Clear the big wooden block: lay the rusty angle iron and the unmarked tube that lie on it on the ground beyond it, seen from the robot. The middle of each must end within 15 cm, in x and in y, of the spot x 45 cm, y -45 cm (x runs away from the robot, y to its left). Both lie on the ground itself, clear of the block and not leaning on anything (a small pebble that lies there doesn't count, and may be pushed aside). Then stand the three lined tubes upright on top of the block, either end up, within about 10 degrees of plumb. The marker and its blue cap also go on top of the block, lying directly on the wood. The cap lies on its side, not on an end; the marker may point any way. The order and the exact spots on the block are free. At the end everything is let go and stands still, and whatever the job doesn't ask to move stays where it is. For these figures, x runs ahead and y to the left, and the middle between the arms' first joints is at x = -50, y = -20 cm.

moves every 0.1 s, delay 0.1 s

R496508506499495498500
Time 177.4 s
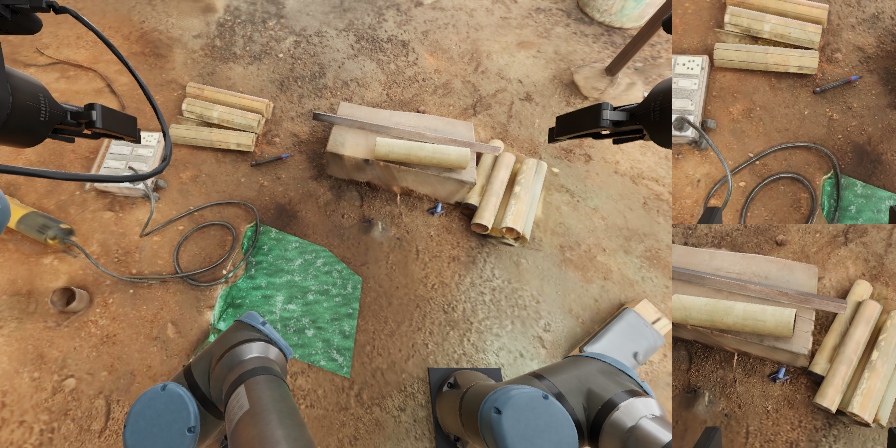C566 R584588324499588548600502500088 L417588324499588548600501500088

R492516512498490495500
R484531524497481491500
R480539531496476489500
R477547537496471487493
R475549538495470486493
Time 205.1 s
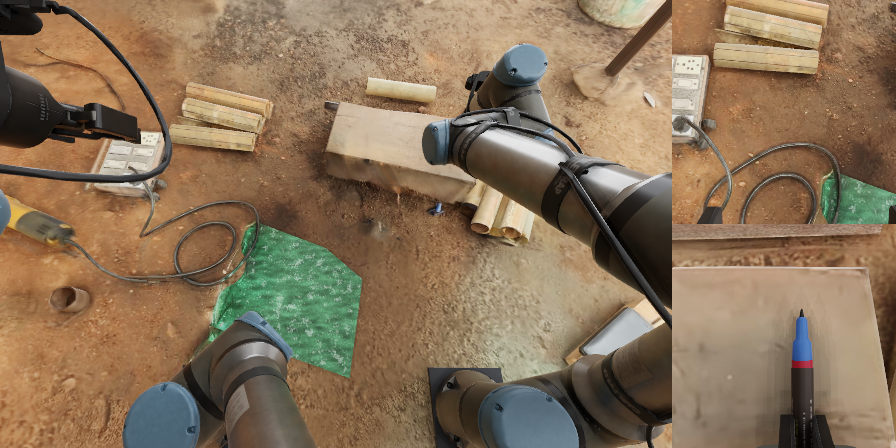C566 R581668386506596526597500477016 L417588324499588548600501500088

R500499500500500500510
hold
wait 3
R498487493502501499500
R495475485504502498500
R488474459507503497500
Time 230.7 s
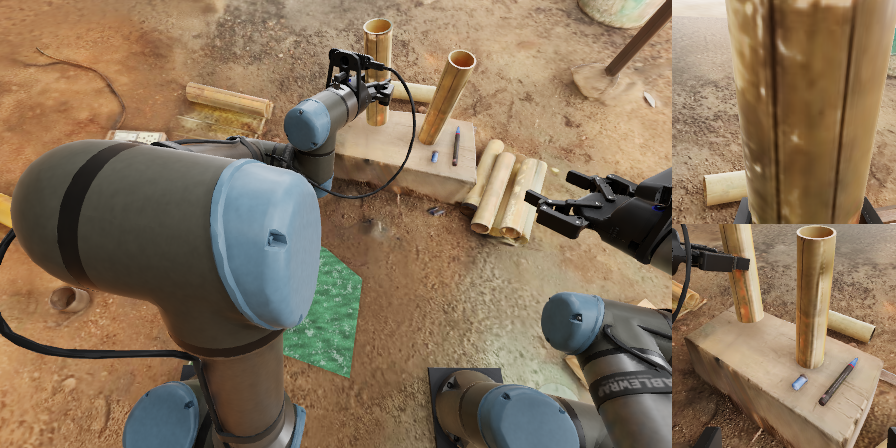C566 R587614322463548579591500542088 L529629402551533579585492448055

L538515490509507507490
L516514497504503503490
L508506499502502501490
hold
hold
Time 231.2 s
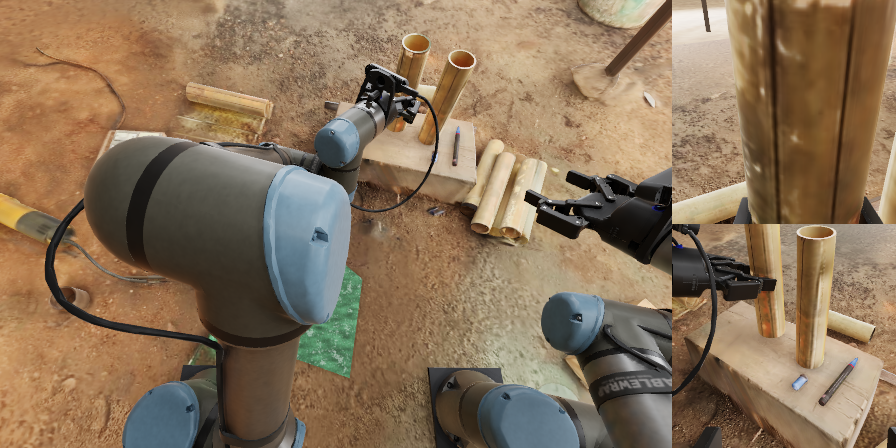C566 R587614322463548579591500542088 L539633400554530578582501443055

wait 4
L499509501
L499520501
L499521501
L499515500
L500506499
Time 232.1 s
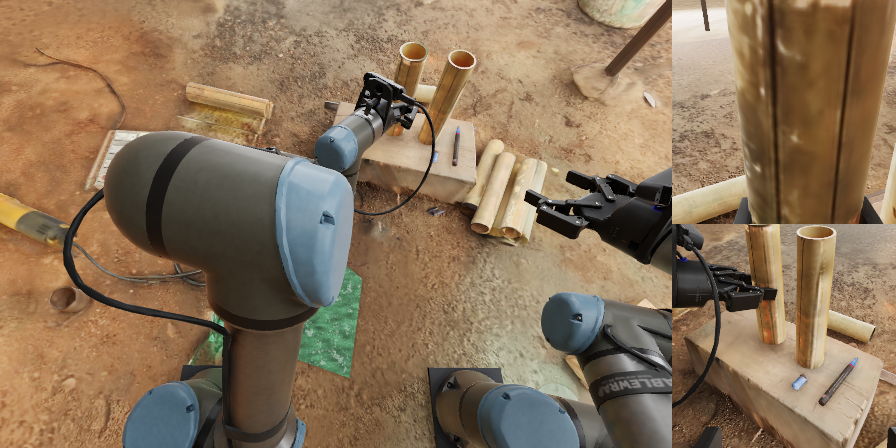C566 R587614322463548579591500542088 L538639400554530578582501443055

L500504499
hold
hold
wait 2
L500500499500500500529
L499500499500500500529
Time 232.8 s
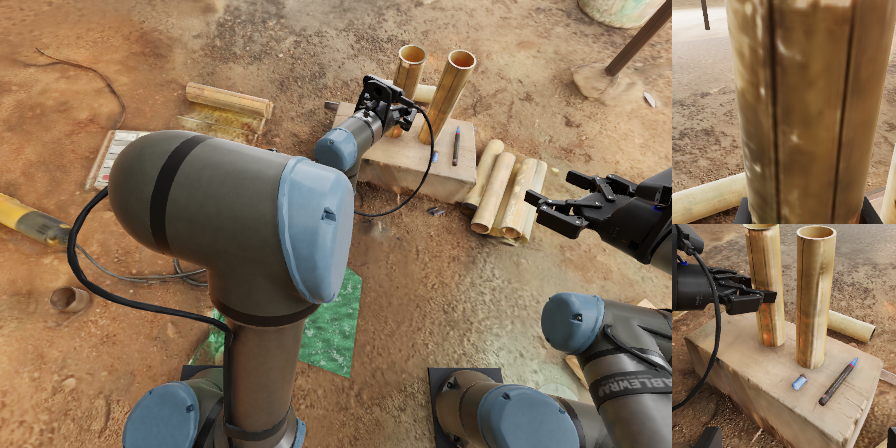C566 R587614322463548579591500542088 L538640400554530578582501443055

L499500499500500500529
L500499499500500500521
L500499500500500500508
hold
hold
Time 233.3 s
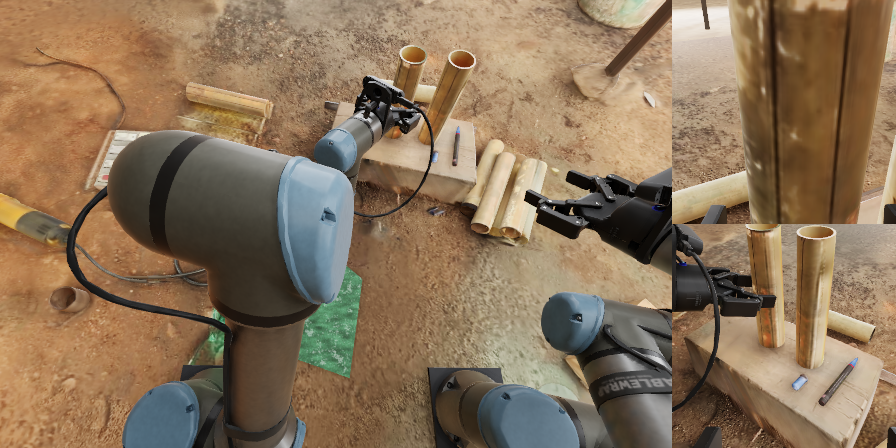C566 R587614322463548579591500542088 L538640400554530578582501443084

hold
L492499489
L483500478
L466501461493494497500
L456502454487487493500
L444503462480480489500
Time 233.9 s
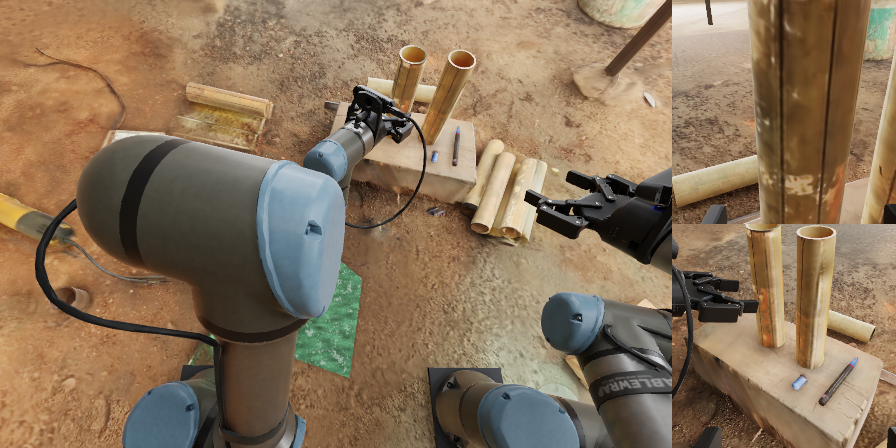C566 R587614322463548579591500542088 L529640388550534579585494448084

L439505476478479488500
L433507501477478488500
L431508515477479488500
L431510533478479489500
L433509538479480489500
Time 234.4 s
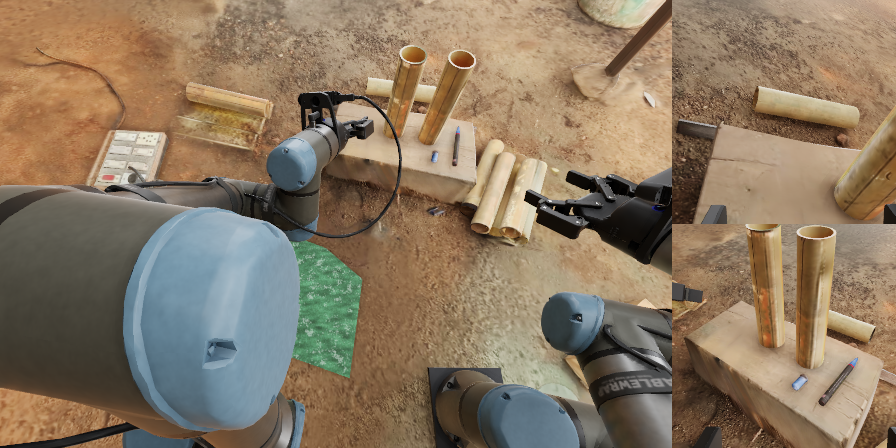C566 R587614322463548579591500542088 L500643387532554578593465486084

L435509542480480490500
L434509542480481490500
L434509543480481489500
L434511542480481489500
L434512542480480489500
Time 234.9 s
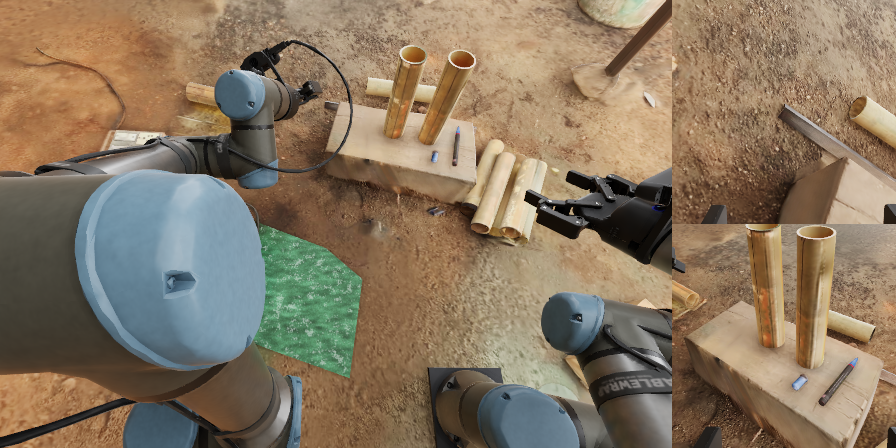C566 R587614322463548579591500542088 L470647405521572566583452527084

L434512542480481490500
L435511542480481489500
L435511541480481489500
L435512541481481490500
L435514542482483491500
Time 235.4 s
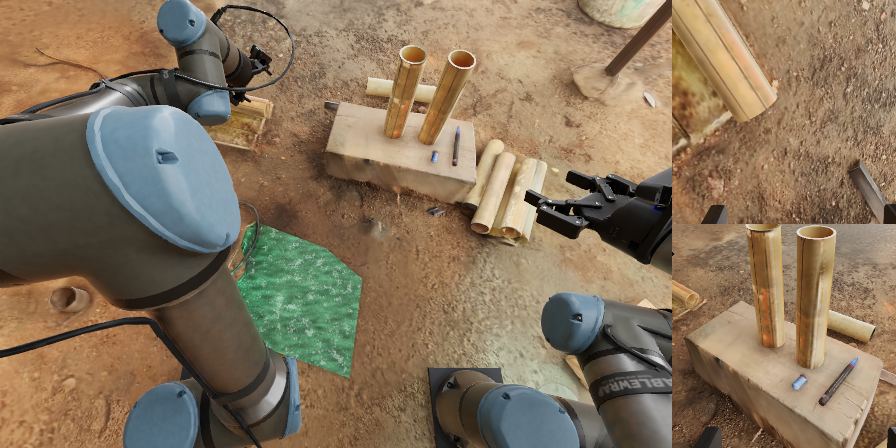C566 R587614322463548579591500542088 L440651424517587547561453564084

L437521542481483491500
L439525542480482490500
L450533536478480489500
L459539530478479488500
L476538520481482490500
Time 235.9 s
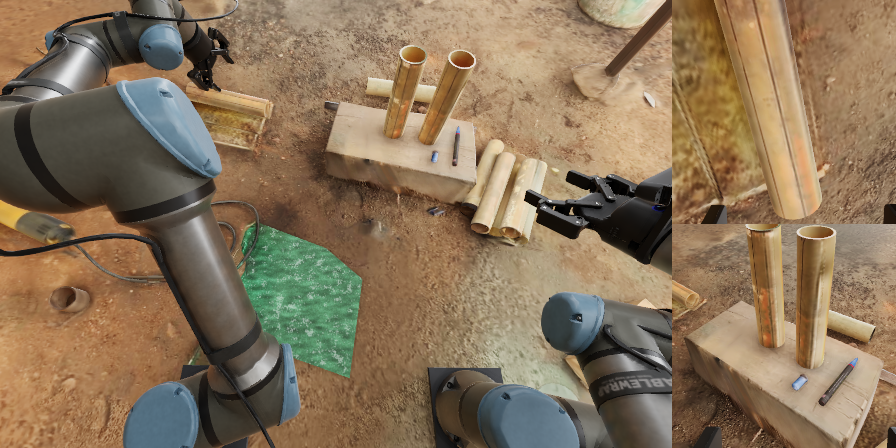C566 R587614322463548579591500542088 L415662440522595524532470590084

L485532513486486493500
L496520504492493496500
L498510502497497498500
L500503500
L499502500
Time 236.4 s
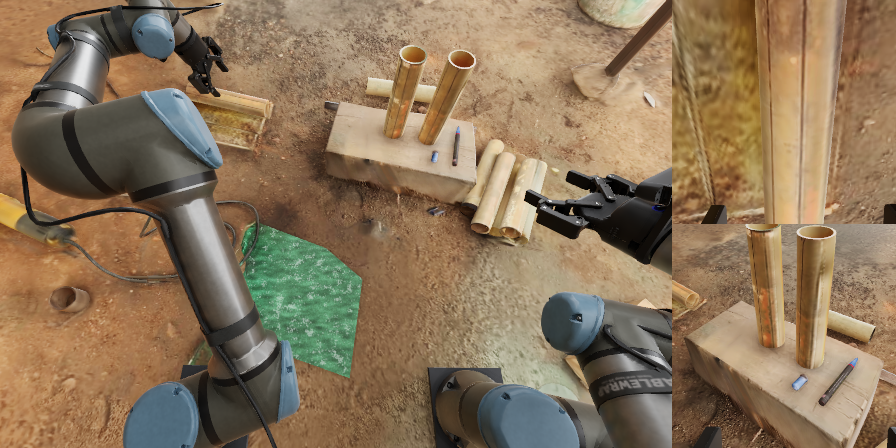C566 R587614322463548579591500542088 L411670444526595515519479596084

L499502499
L499502500
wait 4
L498514503500501499500
L496528506499502498500
L495542510
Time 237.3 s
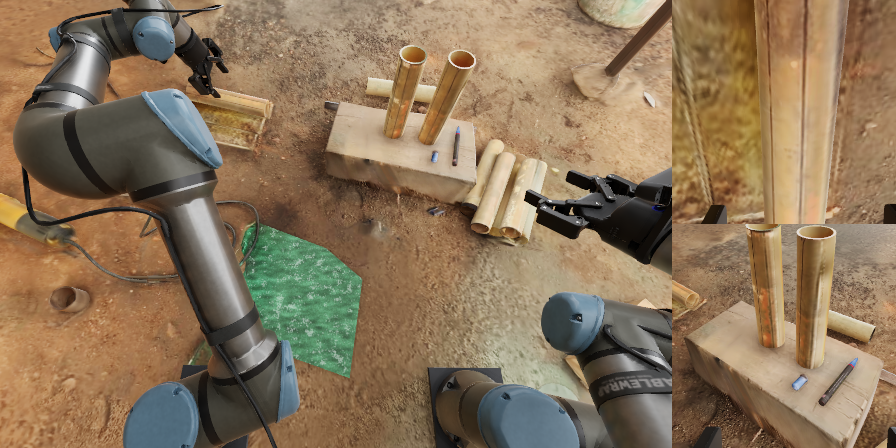C566 R587614322463548579591500542088 L411675445528595515520479596084

L496546511
L498539509
L499530507
L500516504
L500510503
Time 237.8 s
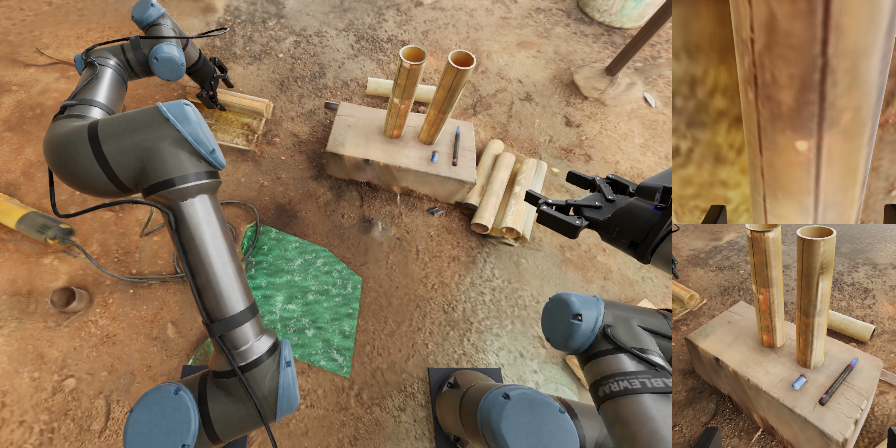C566 R587614322463548579591500542088 L409690448528595514520480596084

L501503501500500500460
L501500500500500500460
L502498499500500500460
L502498499500500500460
L501497500500500500460
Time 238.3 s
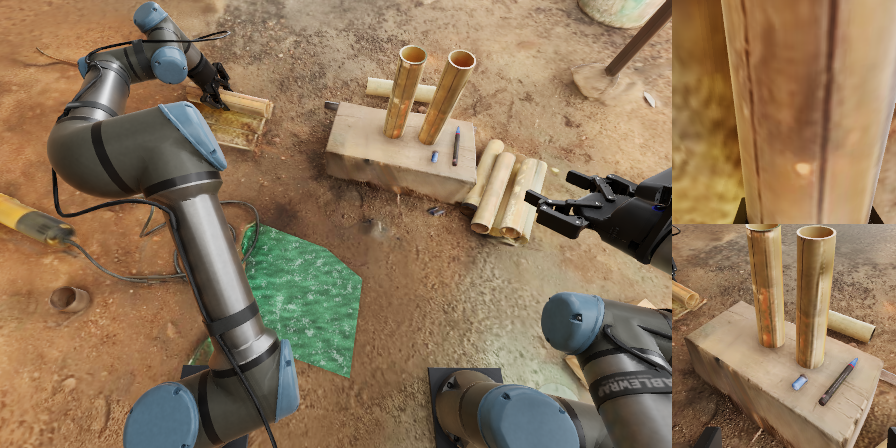C566 R587614322463548579591500542088 L409691448528595514520480596055

L501497500500500500460
L501497500500500500460
hold
hold
hold
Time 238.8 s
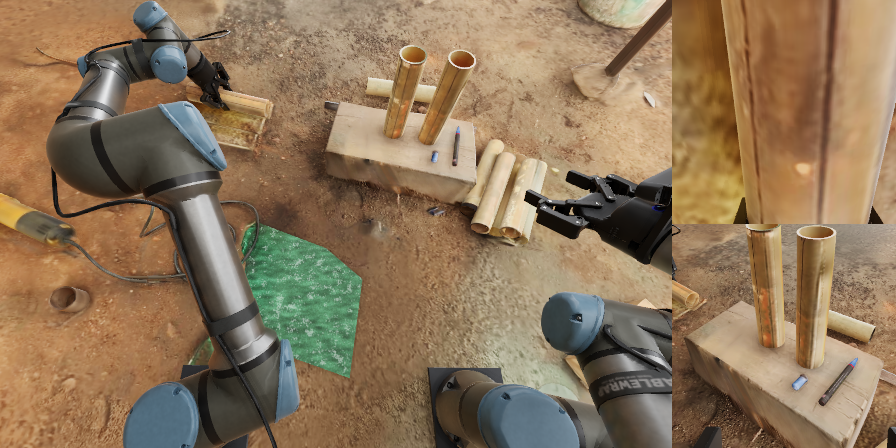C566 R587614322463548579591500542088 L409691448528595514520480596055

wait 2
L502486498
L504472496
L510448494507506503490
L514436494513512507490
L521426492521519511490
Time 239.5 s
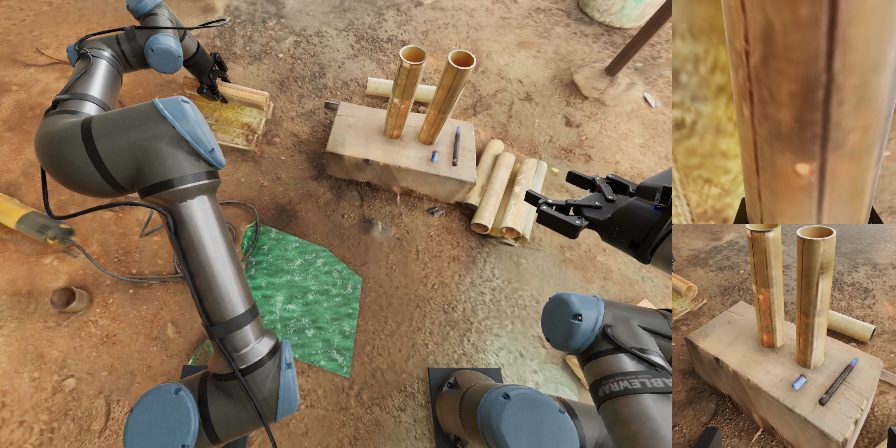C566 R587614322463548579591500542088 L412675446526595519527474593055

L524427492523521512490
L531434488524523512490
L534438487524522512490
L542447484524522512490
L545451483525522512490
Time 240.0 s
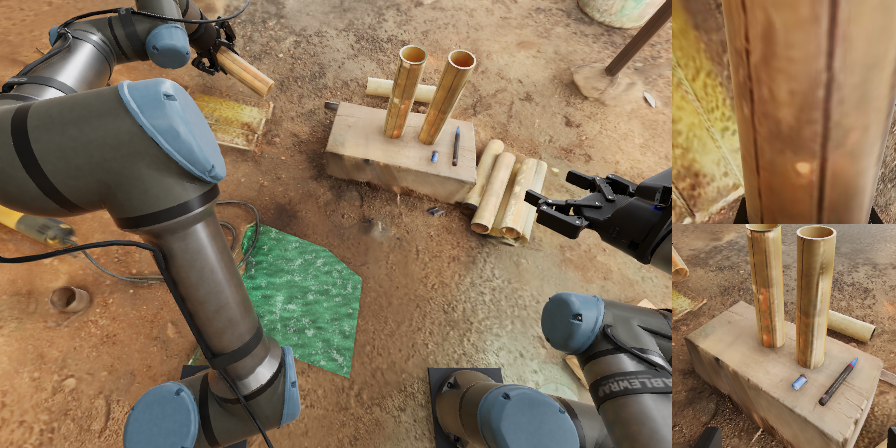C566 R587614322463548579591500542088 L424648442519588543558455567055

L552461480524523513490
L555466478524523513490
L563475475524522513490
L566479473524522512490
L571487470524522512490
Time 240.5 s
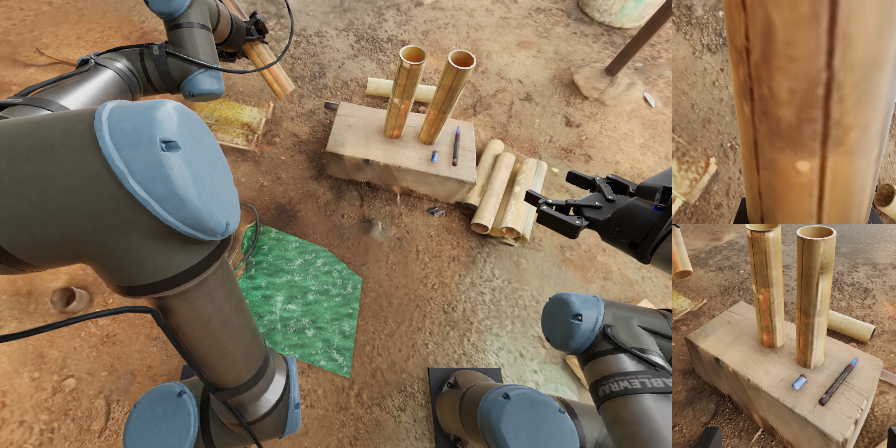C566 R587614322463548579591500542088 L449632433522571566585452523055

L572491470524522512490
L575495469524522512490
L574495469523521512490
L575495469523521512490
L575496469523521512490
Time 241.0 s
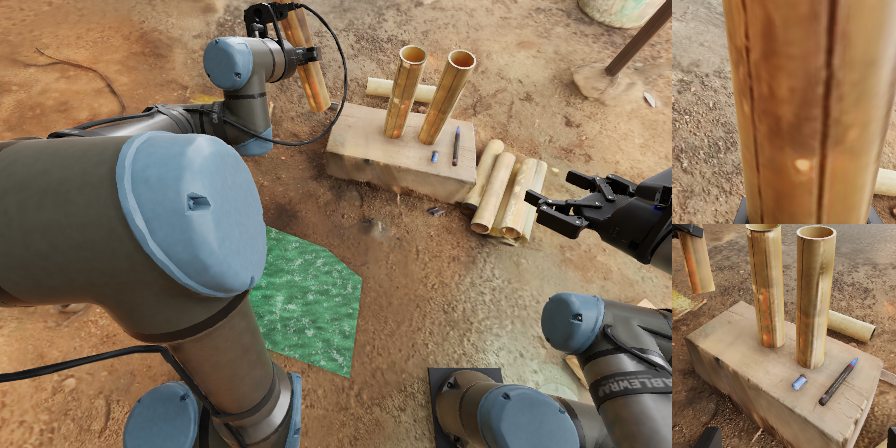C566 R587614322463548579591500542088 L486627419537547580592473473055

L573498469522521511490
L572498469522521511490
L554508477516516509490
L537518485511511507490
L515517494504504503490
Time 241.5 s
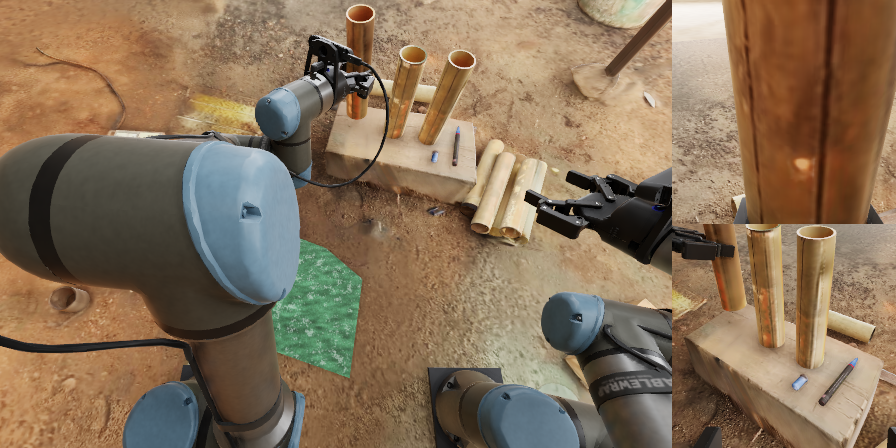C566 R587614322463548579591500542088 L514628408553531579583499444055

L507509497
L500502500
L500502501
L500502501
L500502501
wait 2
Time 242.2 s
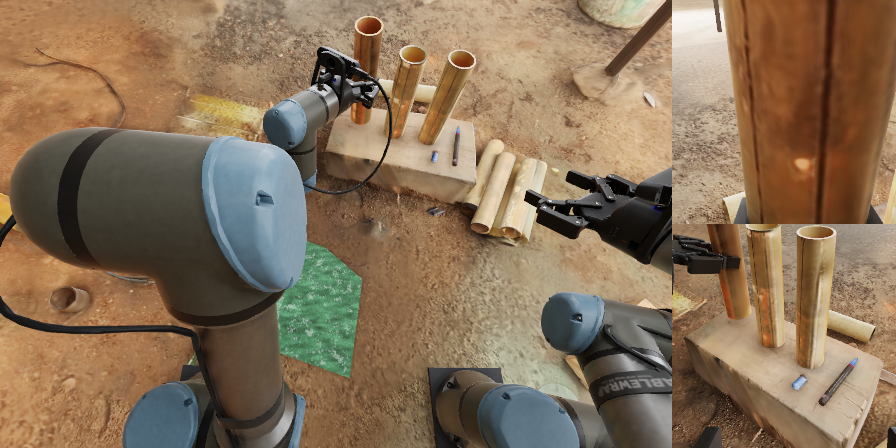C566 R587614322463548579591500542088 L516630407554530579582501443055

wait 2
L500511500
L499521500
L499522499
L499515499
L499507500
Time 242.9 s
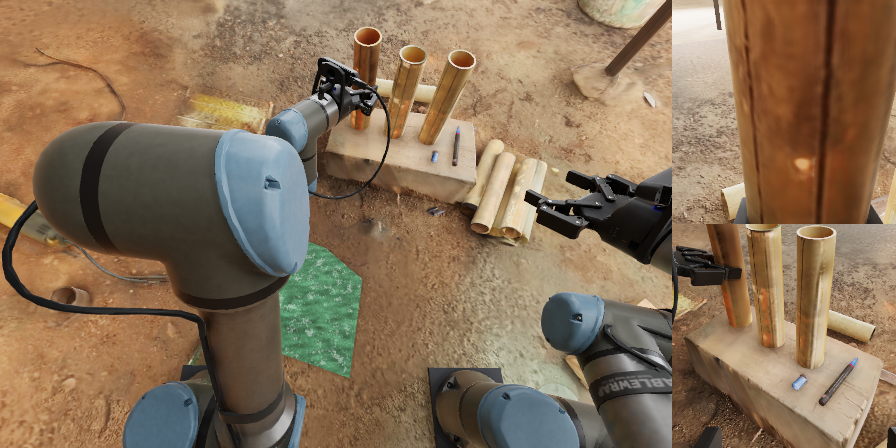C566 R587614322463548579591500542088 L516636407554530579582501443055

L500504500
hold
hold
hold
L499500499500500500527
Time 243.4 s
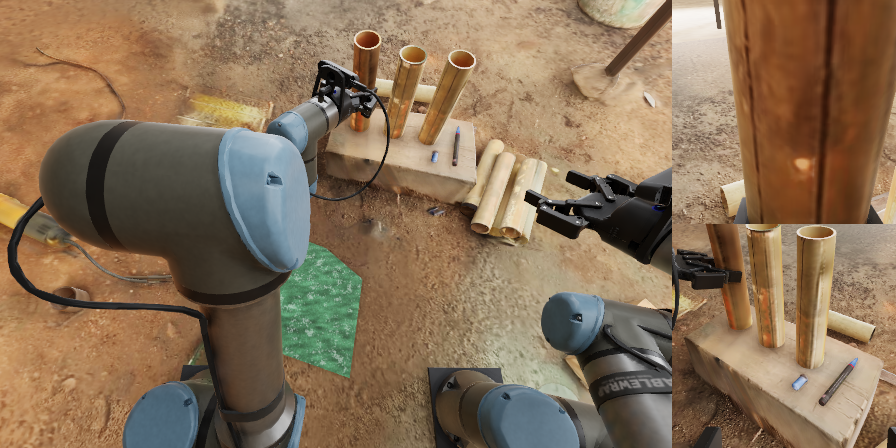C566 R587614322463548579591500542088 L516637407554530579582501443055

L499500499500500500527
L499500499500500500527
L499499500500500500520
L499499500500500500507
hold
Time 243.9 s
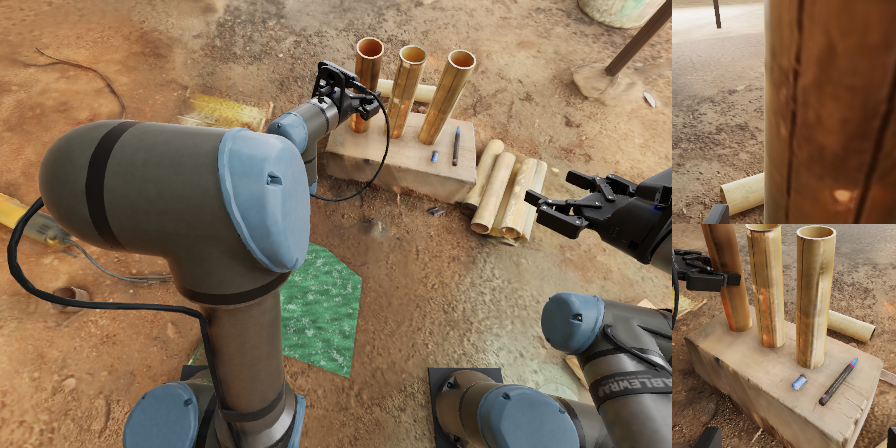C566 R587614322463548579591500542088 L516637407554530579582501443081

hold
hold
hold
hold
L493500491
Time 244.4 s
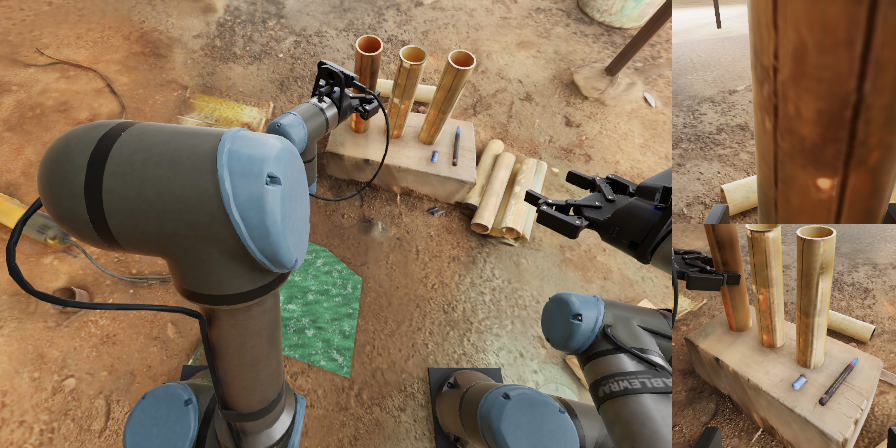C566 R587614322463548579591500542088 L516637407554530579582501443081

L487500482
L475496466
L470493458
L465489452500500500505
L466488453500500500505
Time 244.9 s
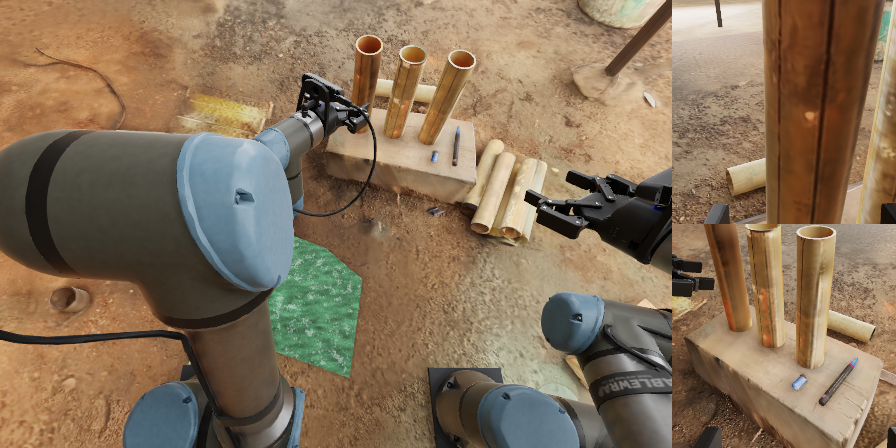C566 R587614322463548579591500542088 L505635392554530578582501443081

L471489462500500500506
L478491470
L489495485
L496498493
hold
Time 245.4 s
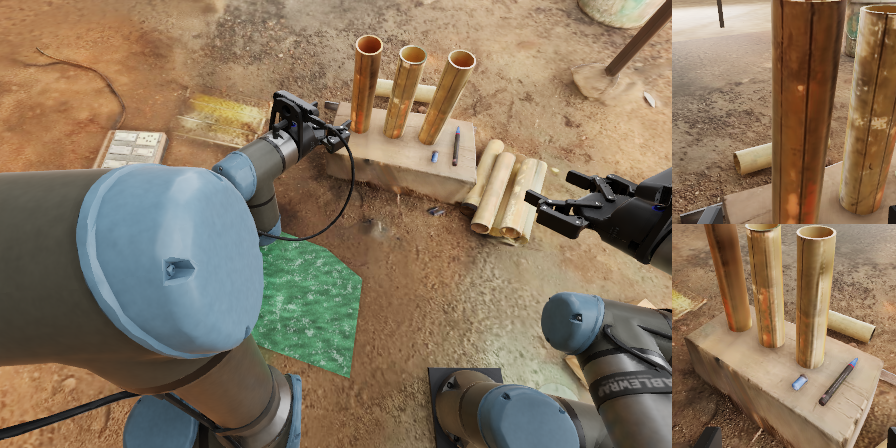C566 R587614322463548579591500542088 L497632380554530578582501443087

hold
hold
hold
hold
hold
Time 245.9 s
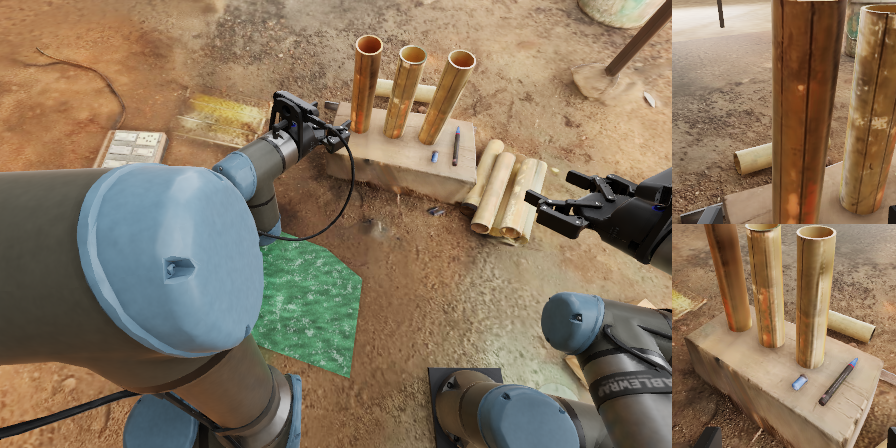C566 R587614322463548579591500542088 L497632380554530578582501443087

hold
hold
hold
hold
hold
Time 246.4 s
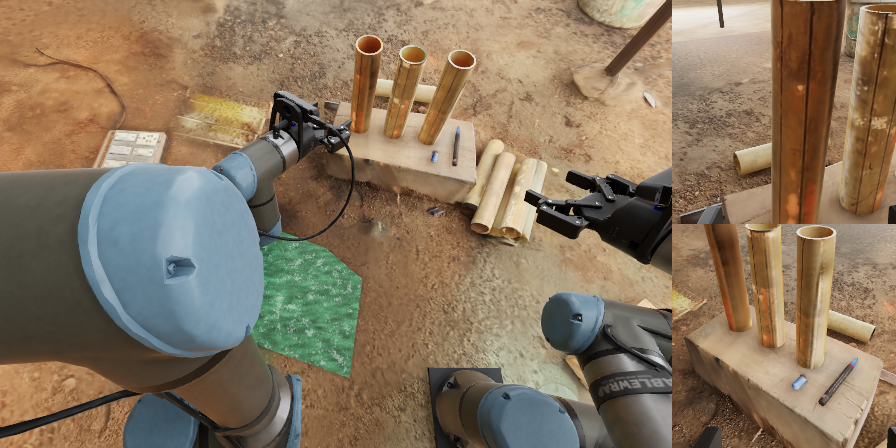C566 R587614322463548579591500542088 L497632380554530578582501443087

hold
hold
hold
hold
hold
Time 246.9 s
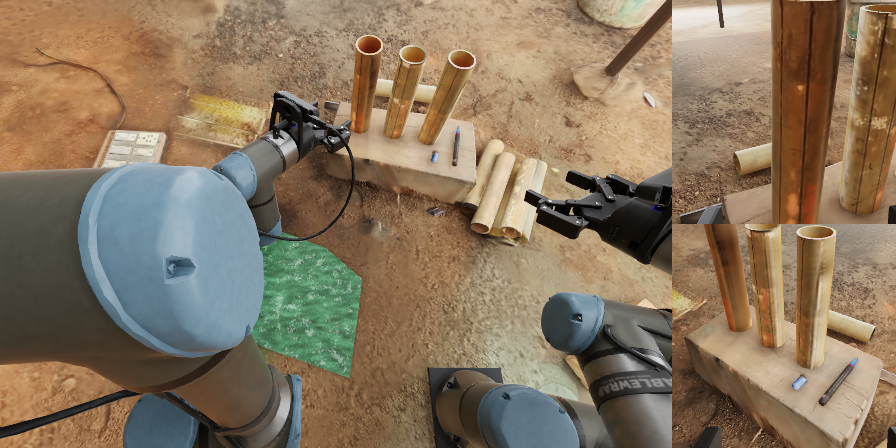C566 R587614322463548579591500542088 L497632380554530578582501443087

done
